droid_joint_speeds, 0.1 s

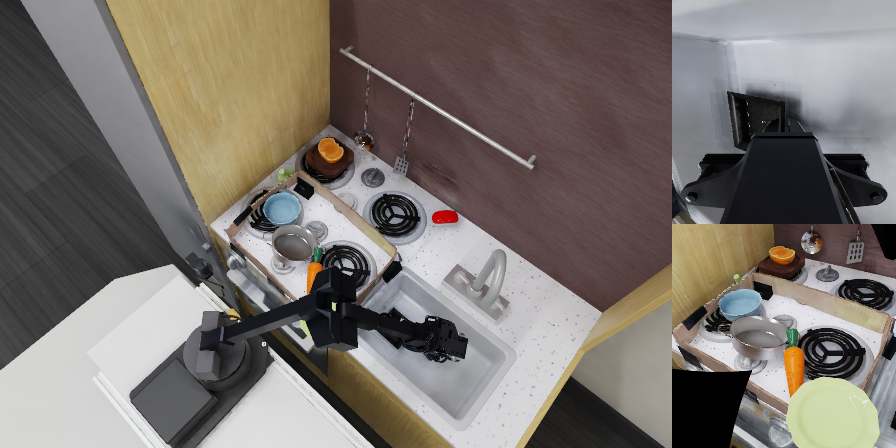R joints -48 47 -6 23 72 -59, 277 -219 15, 1 53 -85, -1 -85 -53, 8. Camera -37 -301 946, 38 34 -86, 67 -75 1

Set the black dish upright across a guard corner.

[0.03, -0.02, -0.01, -0.03, 0.00, 0.05, 1.00]
